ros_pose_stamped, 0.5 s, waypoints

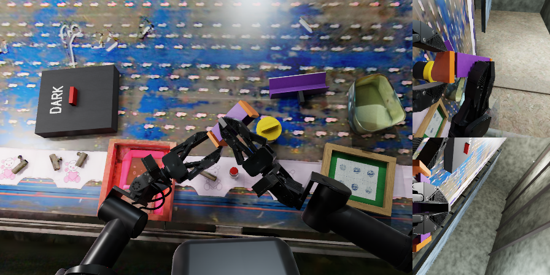R 422 17 254, 73 67 11, 55 -68 49, 14. L 390 48 176, 58 -81 -2, -81 -58 11, 54. Camera 153 -3 1015, 28 9 -95, 4 -100 -8
right_pose: {position: {x: 0.4224, y: 0.0173, z: 0.2537}, orientation: {x: -0.539, y: -0.392, z: -0.740, w: 0.087}}
right_gripper: {position: 0.0141}
left_pose: {position: {x: 0.3901, y: 0.0485, z: 0.1758}, orientation: {x: 0.652, y: -0.289, z: 0.605, w: 0.355}}
left_gripper: {position: 0.0536}

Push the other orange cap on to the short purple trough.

right_pose: {position: {x: 0.4230, y: 0.0169, z: 0.2541}, orientation: {x: -0.538, y: -0.391, z: -0.741, w: 0.089}}
right_gripper: {position: 0.0000}
left_pose: {position: {x: 0.3945, y: 0.0436, z: 0.1799}, orientation: {x: 0.650, y: -0.292, z: 0.603, w: 0.359}}
left_gripper: {position: 0.0126}
